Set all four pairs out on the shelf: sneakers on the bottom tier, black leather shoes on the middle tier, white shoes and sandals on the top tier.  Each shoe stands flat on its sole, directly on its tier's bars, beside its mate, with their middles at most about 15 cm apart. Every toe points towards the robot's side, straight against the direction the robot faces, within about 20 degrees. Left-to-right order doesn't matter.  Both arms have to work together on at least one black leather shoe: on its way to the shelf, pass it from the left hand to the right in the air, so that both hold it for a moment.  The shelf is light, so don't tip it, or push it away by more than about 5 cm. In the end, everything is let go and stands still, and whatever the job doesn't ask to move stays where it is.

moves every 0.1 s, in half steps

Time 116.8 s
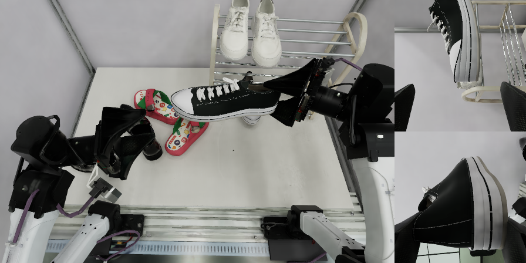C560 R538602334417511554511599496073 L475605314599497511503600500086

R476492482497474507490
R480488484497478507490
R483488485497480507490
R483488485497480507490
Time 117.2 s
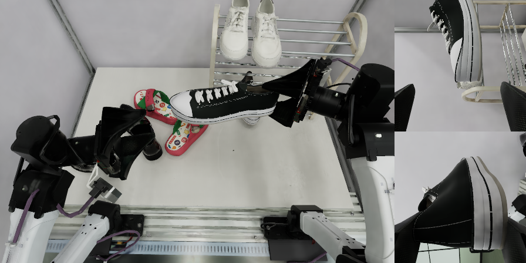C560 R537602333415511552511599497073 L475605314599497511503600500086

R483488485497480507490
R486488485497482507490
R491488487499488506490
R495488489498492504490
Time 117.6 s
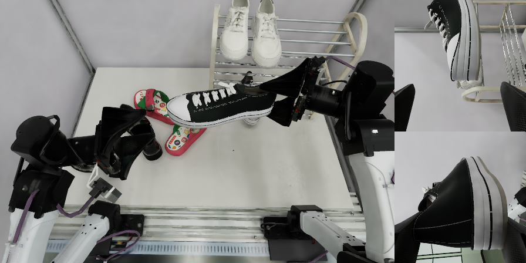C560 R535602333411510545509600497073 L475605314599497511503600500086

R497492492
R499494496
R500496500
R501496502
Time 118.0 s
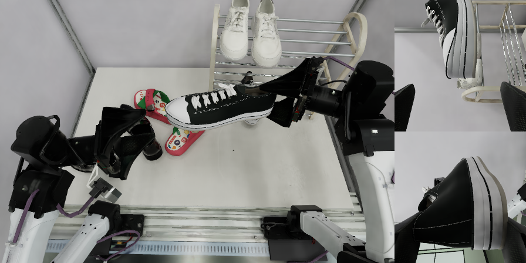C560 R535601332410509543508600496073 L475605314599497511503600500086

R501496502
R501496502
hold
hold
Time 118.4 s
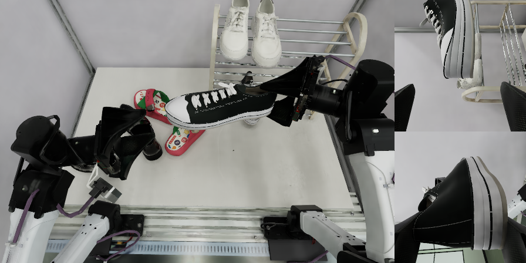C560 R535600331410509543508600497073 L475605314599497511503600500086

hold
R501504502
hold
hold
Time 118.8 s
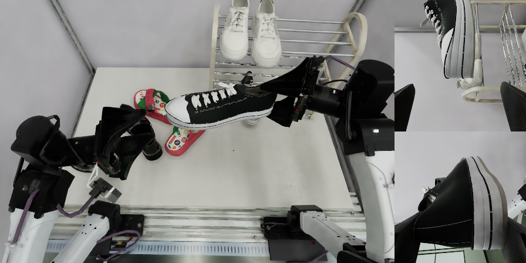C560 R535601332410509544508600496073 L475605314599497511503600500086

hold
hold
hold
hold
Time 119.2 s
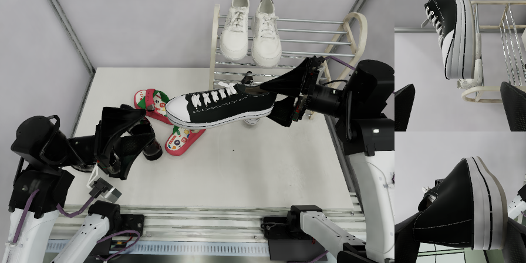C560 R535601332411510544509600496073 L475605314599497511503600500086

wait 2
L507500510
L513498520501500497500
L527498537
L541498555498500494500
L551500567496500493500
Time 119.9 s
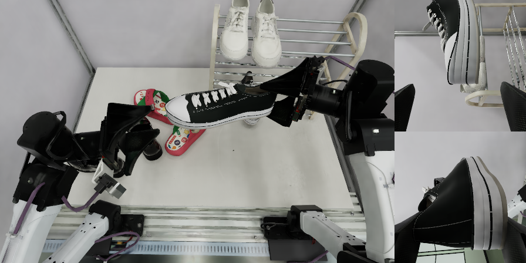C560 R535601332411510544509600496073 L478604317600496508504600501086

L554500567495496492500
L556492556497494492500
L558486545500494493500
L557484536503494493500
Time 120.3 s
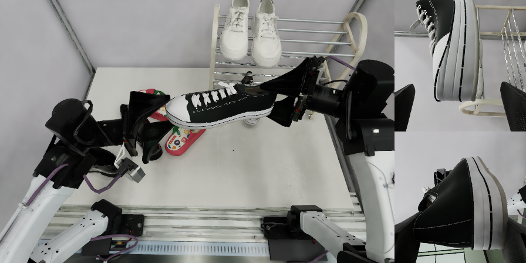C560 R535601332411510544509600496073 L487606324600496507504600497086

L557484532504492495500
L548478526506492494500
L541470519507492493500
L522464512511492491460
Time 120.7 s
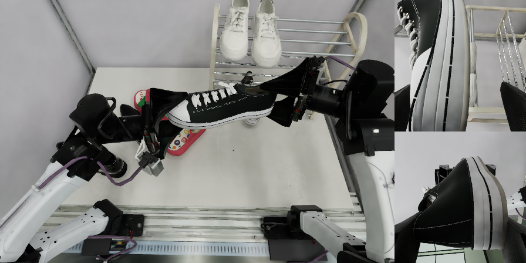C560 R535601332411510544509600496073 L496608328600497508503600495081

L509460506511494491460
L501464502509496492460
L502486499503498498460
L502486499503500498460
